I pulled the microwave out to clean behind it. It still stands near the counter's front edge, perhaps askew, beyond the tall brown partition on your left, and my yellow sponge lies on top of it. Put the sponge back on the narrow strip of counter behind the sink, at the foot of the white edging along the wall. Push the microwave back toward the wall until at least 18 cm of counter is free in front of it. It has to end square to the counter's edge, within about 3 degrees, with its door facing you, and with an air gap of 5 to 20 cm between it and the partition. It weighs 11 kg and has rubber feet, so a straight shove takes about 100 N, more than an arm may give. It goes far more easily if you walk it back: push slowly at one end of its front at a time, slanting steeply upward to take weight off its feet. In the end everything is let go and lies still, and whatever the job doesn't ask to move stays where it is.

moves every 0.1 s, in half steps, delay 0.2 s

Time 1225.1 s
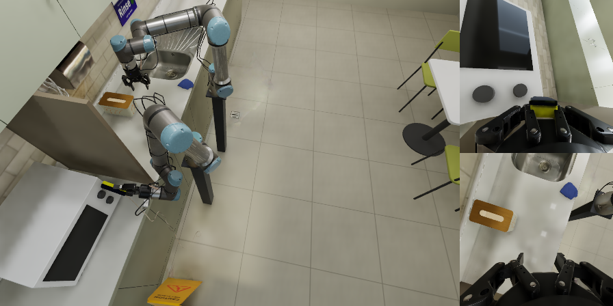C561 R362749493500600500599500512079 L349765343411455495545411501037

L500508500
L500508500
L502508500
L502506500
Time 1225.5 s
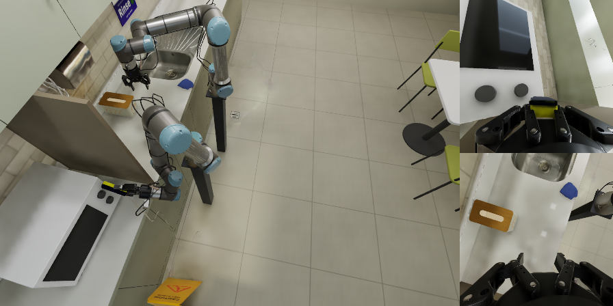C561 R362749493500600500599500512079 L349766343411455495545411501037

L502504500
hold
hold
hold
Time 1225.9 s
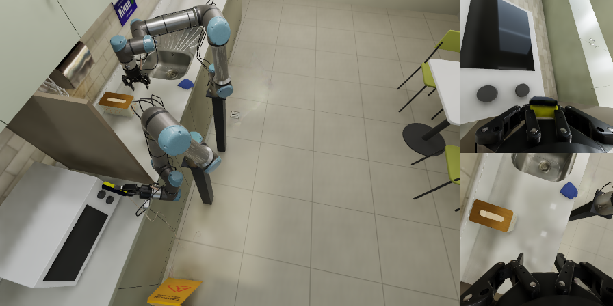C561 R362749493500600500599500512079 L349767343411455495545411501037

hold
L494502501
L490502502
L486502503
L484500501
L486500501
L486500501
L486500501
